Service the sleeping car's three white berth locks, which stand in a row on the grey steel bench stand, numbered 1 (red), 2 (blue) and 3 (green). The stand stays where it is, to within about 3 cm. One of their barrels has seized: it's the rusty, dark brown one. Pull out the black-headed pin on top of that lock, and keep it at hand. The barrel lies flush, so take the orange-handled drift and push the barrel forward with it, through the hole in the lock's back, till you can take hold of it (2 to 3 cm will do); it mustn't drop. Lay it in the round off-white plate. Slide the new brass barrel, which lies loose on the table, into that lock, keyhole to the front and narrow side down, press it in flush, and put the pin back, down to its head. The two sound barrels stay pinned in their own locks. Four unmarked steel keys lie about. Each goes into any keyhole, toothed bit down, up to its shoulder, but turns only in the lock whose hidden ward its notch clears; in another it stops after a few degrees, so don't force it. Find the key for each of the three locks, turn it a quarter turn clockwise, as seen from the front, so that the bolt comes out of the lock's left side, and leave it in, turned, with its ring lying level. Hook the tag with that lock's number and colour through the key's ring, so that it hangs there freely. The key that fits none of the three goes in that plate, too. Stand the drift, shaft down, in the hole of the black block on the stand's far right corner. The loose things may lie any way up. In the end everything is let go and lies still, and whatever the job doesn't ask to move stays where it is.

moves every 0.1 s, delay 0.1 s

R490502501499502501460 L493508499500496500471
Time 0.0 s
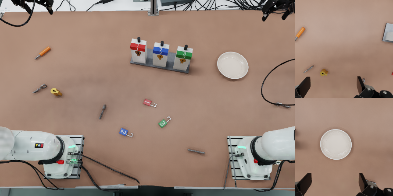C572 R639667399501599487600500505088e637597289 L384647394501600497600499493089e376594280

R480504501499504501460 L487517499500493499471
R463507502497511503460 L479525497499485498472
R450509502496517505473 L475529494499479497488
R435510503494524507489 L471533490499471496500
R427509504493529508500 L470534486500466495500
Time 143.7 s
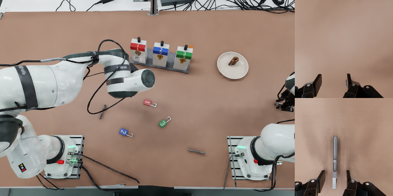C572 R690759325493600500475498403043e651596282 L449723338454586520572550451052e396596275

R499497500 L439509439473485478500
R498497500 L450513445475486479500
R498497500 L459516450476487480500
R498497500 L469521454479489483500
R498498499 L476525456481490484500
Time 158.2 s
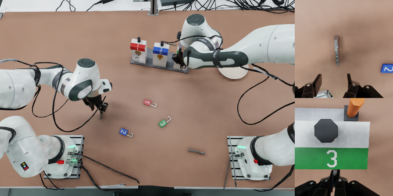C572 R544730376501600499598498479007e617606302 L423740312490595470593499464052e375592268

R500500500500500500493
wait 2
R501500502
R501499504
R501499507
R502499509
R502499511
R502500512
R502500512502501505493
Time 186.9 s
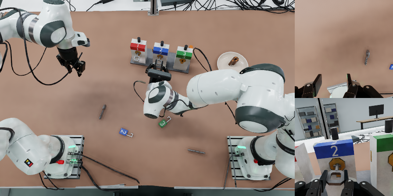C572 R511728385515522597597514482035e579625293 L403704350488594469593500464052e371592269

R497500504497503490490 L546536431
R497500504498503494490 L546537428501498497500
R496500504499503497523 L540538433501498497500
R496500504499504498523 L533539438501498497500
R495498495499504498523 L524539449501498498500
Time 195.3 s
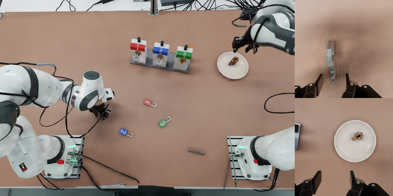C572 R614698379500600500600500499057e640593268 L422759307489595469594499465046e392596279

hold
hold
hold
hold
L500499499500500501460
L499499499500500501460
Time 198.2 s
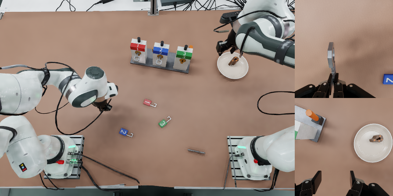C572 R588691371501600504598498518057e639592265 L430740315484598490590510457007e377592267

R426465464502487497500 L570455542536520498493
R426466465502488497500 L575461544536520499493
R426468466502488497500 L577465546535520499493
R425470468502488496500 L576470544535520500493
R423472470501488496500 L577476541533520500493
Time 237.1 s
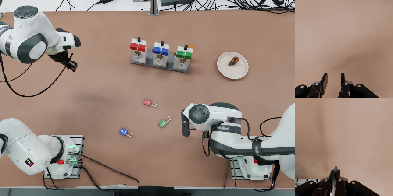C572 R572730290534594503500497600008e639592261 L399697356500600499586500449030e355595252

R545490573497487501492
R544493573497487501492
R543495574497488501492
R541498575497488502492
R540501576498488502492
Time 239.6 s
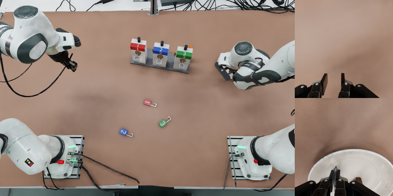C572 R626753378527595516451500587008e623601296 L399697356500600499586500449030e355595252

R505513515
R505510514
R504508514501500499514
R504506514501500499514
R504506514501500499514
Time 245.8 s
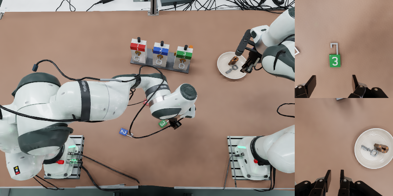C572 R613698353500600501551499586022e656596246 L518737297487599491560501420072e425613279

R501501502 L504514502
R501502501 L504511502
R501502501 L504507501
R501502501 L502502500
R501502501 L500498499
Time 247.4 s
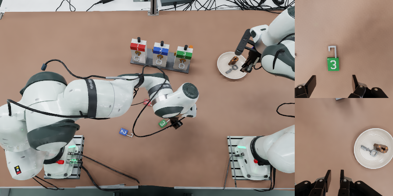C572 R613698354501600500551499586022e656596247 L520740298486598489560499420072e428616281

L497501500
L497501500
hold
hold
hold
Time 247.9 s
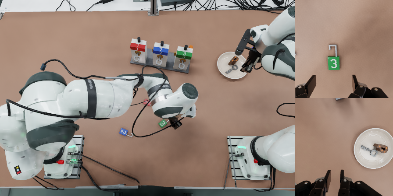C572 R613698354501600500551499586022e656596247 L519740297485598489560500420072e428615281

hold
L502501500
L502501500
L502501499
L499511500
L496521500501499499500
L493532500501498500500
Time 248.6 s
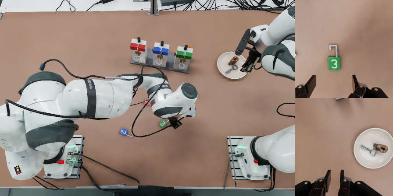C572 R613698354501600501551499586022e656596247 L519741298486598489560500420072e428615281

L491539501500497500500
L493541500
L497541499
L501536498
L503530498
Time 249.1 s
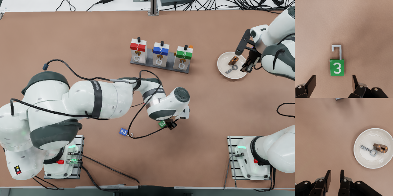C572 R613698354501600501551499586022e656596247 L515752298487599489561500421072e429617282

L505523499
L505517499
L505513499
L505511500
L505511500
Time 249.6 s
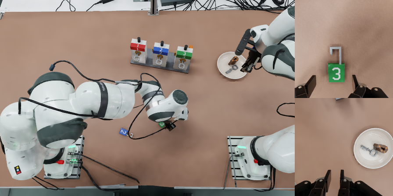C572 R613698354501600501551499586022e656596247 L514758297487598489562499421072e431620283

L505511500
L505510499
L505510499
L505509499
L505508500
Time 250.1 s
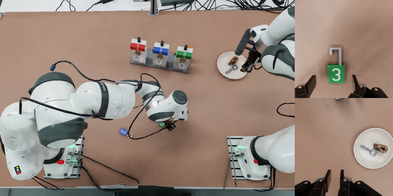C572 R613698354501600501551499586022e656596247 L514759297487598489562499421072e432620283

L505508500
L505507500
L505506500
L506503501
L506500501
L504499501
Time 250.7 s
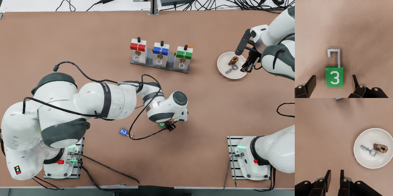C572 R613698354501600501551499586022e656596247 L515761297487598489562499421072e433621283

L501498501
L498498500
L497499500
L497499500
L497499500
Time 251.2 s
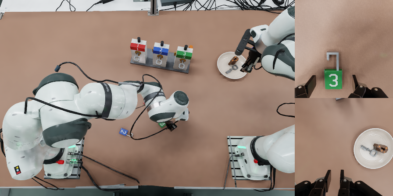C572 R613698354501600501551499586022e656596247 L516761297487599489562499422072e433622284

L498499500
hold
hold
hold
L500499500500500500460
L500499500500500500460
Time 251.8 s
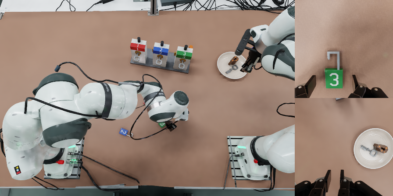C572 R613698354501600501551499586022e656596247 L516761297486598489562500422071e433622284

L500499500500500500460
L500499500500500500460
L499501498500500500461
L499501498500500500467
L499501498500500500467
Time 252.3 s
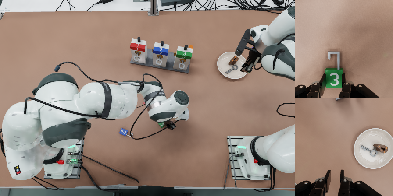C572 R613698354501600501551499586022e656596247 L516760298486598489562500422033e433622283

L499501498500500500467
L499501499
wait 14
L499491500
L499481500
L498468500
L498456500
L496437501507497495490
L494424502513495491490
L492416507522492486490
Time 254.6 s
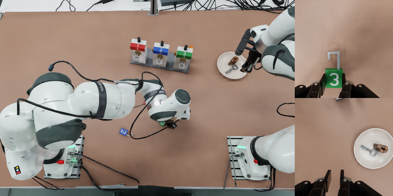C572 R613698354501600501551499586022e656596247 L516752298488599492563501423033e429617281

L492412511527490483490
L496418519530489481490
L502425526531488479490
L513440536530488479490
L523452543529488479490
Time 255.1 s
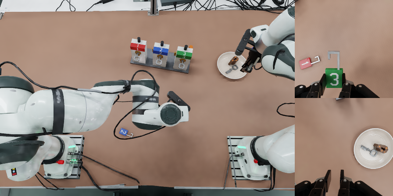C572 R613698354501600501551499586022e656596247 L517725306508596529574514435033e413602271

L536470553529488479490
L546483560529488479490
L557498565529488480490
L567509569528488481490
L574520572528489482490
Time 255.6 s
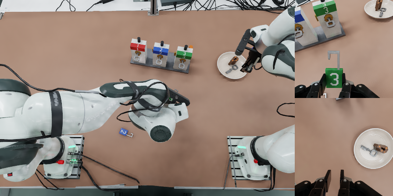C572 R613698354501600501551499586022e656596247 L526717325523573564587513453033e415604269

L576526573529489483490
L572529571529489484490
L569528568529489484490e573591502
L562525563528491484490e563594504
L555522560527492484490
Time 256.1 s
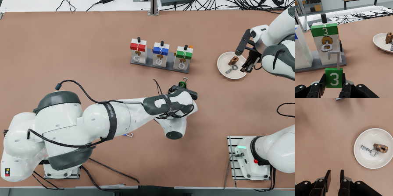C572 R613698354501600501551499586022e656596247 L544729349524544587595508470033e439626269

L542517557522493486490
L531513555519495489490
L517503547513497492490
L506495542508499495490
L500489534505499496490
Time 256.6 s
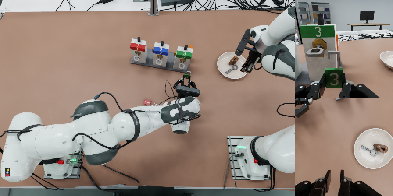C572 R613698354501600501551499586022e656596247 L552740367521521596598502478033e451650271

L497486529503500497490
L501487519
L503489512
L505491506
L505491504
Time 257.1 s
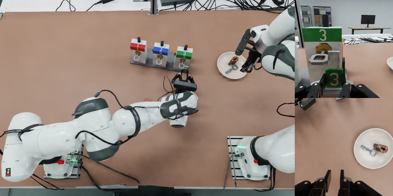C572 R613698354501600501551499586022e656596247 L550739374521518596598501479033e451652274

L505491504
L505491504
L505491504
L504493503
L503495502
L501498502
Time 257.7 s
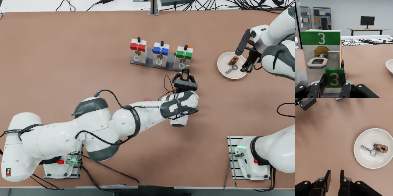C572 R613698354501600501551499586022e656596247 L551737375521517596598500478033e451652274

hold
hold
hold
hold
hold
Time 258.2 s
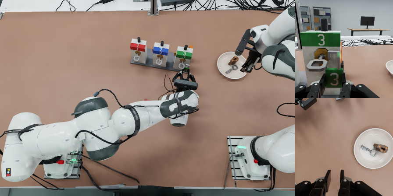C572 R613698354501600501551499586022e656596247 L551737376521517596598500478033e451651274

hold
L498501499499499501490
L496502500
L494502500
L491502501
L488502501
L486502501
L484501501
L483500500
L485499499
L487499499
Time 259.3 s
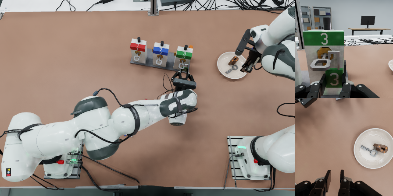C572 R613698354501600501551499586022e656596247 L549737377521517596598501479033e451651275

L489499498
L491500498
L491501498
L492502498
L493503498
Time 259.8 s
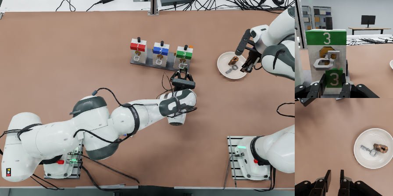C572 R613698354501600501551499586022e656596247 L548738377521518596598501479033e451650275

L494504498
L495505498
L496507498
L498507498
L499508498
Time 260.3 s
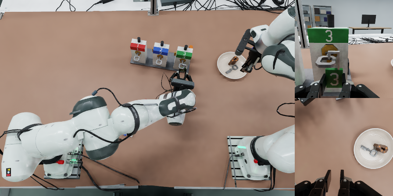C572 R613698354501600501551499586022e656596247 L547739377521518596598500479033e451650275

L500508498
L500507498
L500507498
L500507498
L500506498
L500506498
L500506498
L501504499
L501501499
L502498500
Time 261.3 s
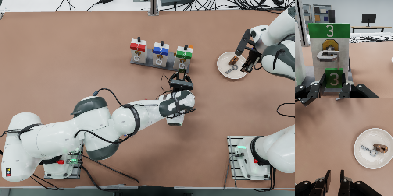C572 R613698354501600501551499586022e656596247 L546742376521519596598500479033e451651275

L502496500
L502496501
L501497501
L501498502
hold
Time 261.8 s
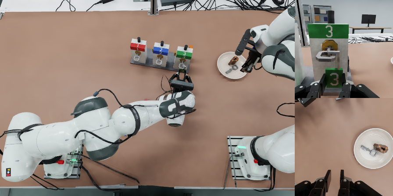C572 R613698354501600501551499586022e656596247 L547741376521518596598500479033e451651274

hold
hold
hold
hold
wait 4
L499500499499500500517
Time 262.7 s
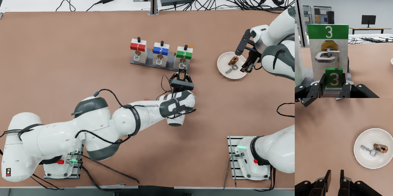C572 R613698354501600501551499586022e656596247 L547741376521517596598500479033e451652274

L499500499499500500517
L499500499499500500517
L499500499499500500512
hold
hold
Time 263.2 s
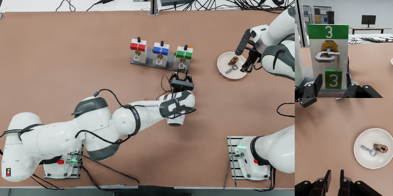C572 R613698354501600501551499586022e656596247 L547741376521517596598500479050e451652274

hold
hold
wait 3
L497498491
L495496481
L492494470499500501500
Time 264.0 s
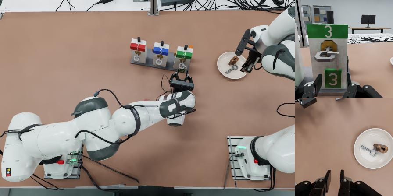C572 R613698354501600501551499586022e656596247 L548741376521518596598500478050e451651274

L487492461
L477488448495503508522
L469486439492507515522
L460484430487511523521
L454482425484515529508
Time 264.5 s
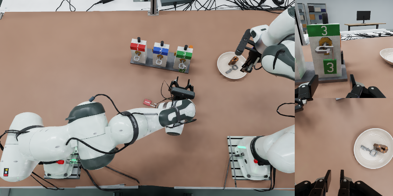C572 R613698354501600501551499586022e656596247 L546740360525523594596507472068e448642268

L447480421482517532500
L441479419481518534500
L436479417481519534500
L435479416482520534500
L433480418482520533500
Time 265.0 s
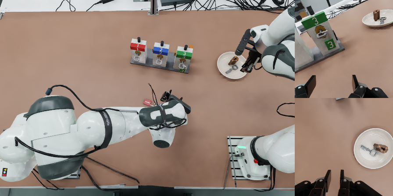C572 R613698354501600501551499586022e656596247 L532734333529553579579533448072e432617264

L432481420483520533500
L432482426483521533500
L433483431483522532500
L433484439483522532500
L433485445484521532500
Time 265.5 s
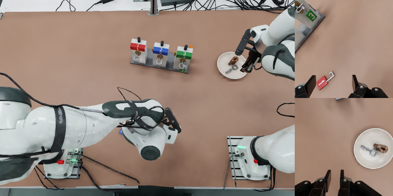C572 R613698354501600501551499586022e656596247 L511730304518580557546544423072e411601264

L434487453485521532500
L437489457485522532500
L440492464484522532500
L443495469484522532500
L448499476484521531500
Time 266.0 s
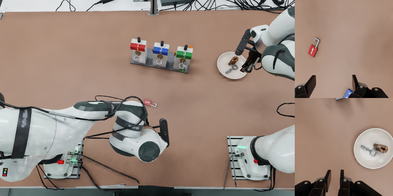C572 R613698354501600501551499586022e656596247 L489728287494593535506536407072e398595263

L452502481484520530500
L461504486486519528500
L468506491487518527500
L475511496488515524500
L479517499489514523500
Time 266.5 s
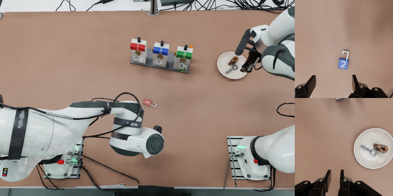C572 R613698354501600501551499586022e656596247 L472730282468592523475515404072e398595263

L482524503491510518500
L484528505494507513500
L487526505496503509500
L491523504497502505500
L496514502498502503500
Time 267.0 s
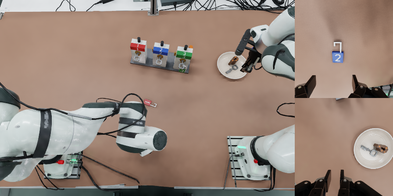C572 R613698354501600501551499586022e656596247 L464738283455587520464502407072e406598263

L498507500498502502500e506503507
L498502499e502501507
hold
hold
L500499502
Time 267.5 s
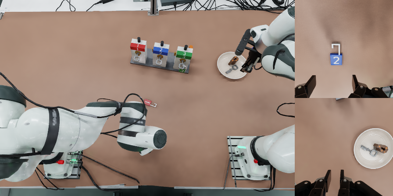C572 R613698354501600501551499586022e656596247 L463741283454587518465500406072e408600264

hold
L500499502
L500499503
L500499503
L499499503
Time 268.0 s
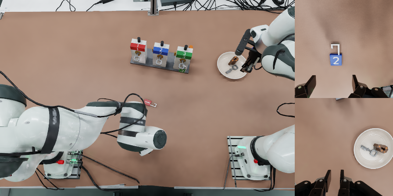C572 R613698354501600501551499586022e656596247 L463741283454587518463500407072e408600265

L500499502
hold
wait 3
L498509501
L493518503
L489529504
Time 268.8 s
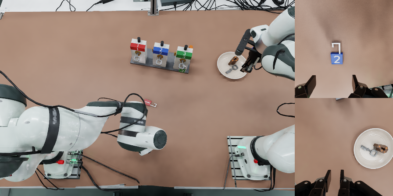C572 R613698354501600501551499586022e656596247 L463741284453586519462500407072e409600265

L486537505
L485540504
L485539504
L488532503
L491526502501498498500
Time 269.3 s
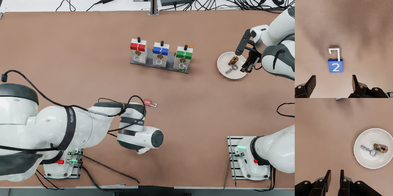C572 R613698354501600501551499586022e656596247 L459752285452586519461498408072e415603266

L493518502501498497500
L494513501501498497500
L495510501502498497500
L495508501502498497500
L495507501502497497500
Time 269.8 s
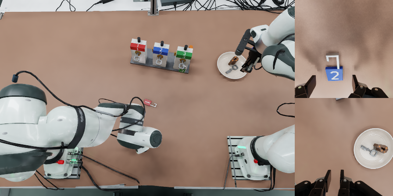C572 R613698354501600501551499586022e656596247 L458758286452586519461498408072e418605267

L495507501501497497500
L495506501501498497500
L495505501501498497500
L494505500501498498500
L494504500501498498500
